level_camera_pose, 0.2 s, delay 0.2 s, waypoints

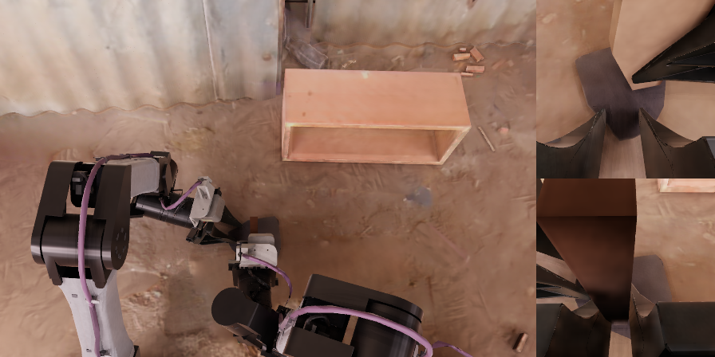R -18 825 262, -2 17 99, 100 2 2, 13. L -55 845 287, 94 30 -17, -18 1 -98, 31. Camera 864, 1 90 43, 100 -1 0
R496706315498517599600502502013 L486711322594530483482501402031

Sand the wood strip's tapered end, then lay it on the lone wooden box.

R497707322501517598600500499000 L484717318589539477478495403031
